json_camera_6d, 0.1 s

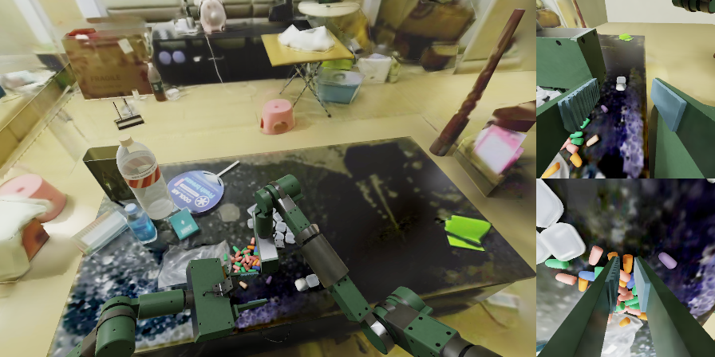R -10 246 769, 0 69 72, 19 71 -68, 16. L -29 260 603, 86 7 50, 32 69 -65, 61. Base. Camera 757, 0 -69 -72
{"right": {"position": [-0.010, 0.246, 0.769], "rotation": [0.981, -0.139, 0.133, 0.192, 0.708, -0.680], "gripper": 0.016}, "left": {"position": [-0.029, 0.260, 0.603], "rotation": [0.395, -0.723, -0.567, 0.322, 0.687, -0.651], "gripper": 0.061}, "base": [0.000, 0.000, 0.000]}

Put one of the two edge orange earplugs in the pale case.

{"right": {"position": [-0.010, 0.251, 0.771], "rotation": [0.983, -0.136, 0.127, 0.186, 0.706, -0.684], "gripper": 0.014}, "left": {"position": [-0.029, 0.260, 0.603], "rotation": [0.394, -0.722, -0.568, 0.322, 0.688, -0.651], "gripper": 0.060}, "base": [0.000, 0.000, 0.000]}
